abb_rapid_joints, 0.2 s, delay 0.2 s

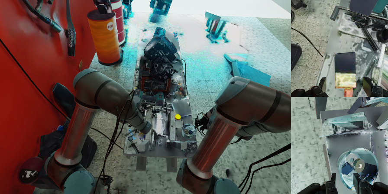R joints 60 -63 128 -150 -78 -20, 467 -350 114, 2 23 -97, 17 96 23, 36. L joints 56 -48 117 -168 -80 132, 565 135 67, 22 6 -97, 26 -97 0, 72. Camera -108 46 1123, 65 1 -76, 4 -100 2
T_ROB_R: MoveAbsJ [60.2,-62.8,128.4,-149.9,-77.8,-20.2], vmax, fine, tool0;
T_ROB_R: g_MoveTo 36.1;
T_ROB_L: MoveAbsJ [55.9,-48.1,117.4,-167.8,-80.1,131.8], vmax, fine, tool0;
T_ROB_L: g_MoveTo 71.6;

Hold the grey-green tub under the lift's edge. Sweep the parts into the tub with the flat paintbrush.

T_ROB_R: MoveAbsJ [57.4,-70.9,125.9,-138.7,-78.0,-23.1], vmax, fine, tool0;
T_ROB_R: g_MoveTo 77.1;
T_ROB_L: MoveAbsJ [58.3,-56.7,119.3,-161.6,-80.5,134.1], vmax, fine, tool0;
T_ROB_L: g_MoveTo 87.6;
